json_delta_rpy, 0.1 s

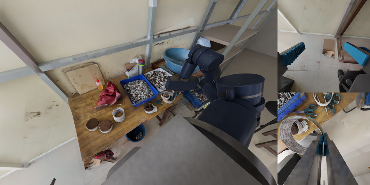R 282 -483 173, -1 1 -100, -63 -78 0, 2. L 414 424 -108, 72 -1 -69, 0 -100 1, 92. Base. Head -38 50. Camera 139 -50 656, 51 -41 -76, -62 -78 1

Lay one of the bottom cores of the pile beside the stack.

{"right": {"position": {"x": 2.0, "y": 18.3, "z": 13.0}, "rotation": {"roll": -0.3, "pitch": -0.1, "yaw": 0.4}, "grip": 0.00}}
